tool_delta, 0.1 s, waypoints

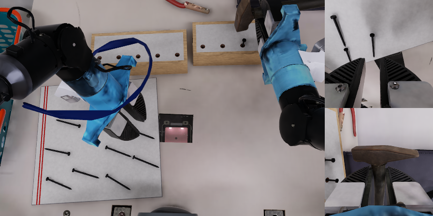R 140 562 405, -11 21 97, 4 -98 22, 20. L -98 651 231, 32 94 -12, 38 -1 93, 19. Camera 708, -7 93 37, 100 7 0

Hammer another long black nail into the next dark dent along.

R501500500499500500480 L503500506501499500501
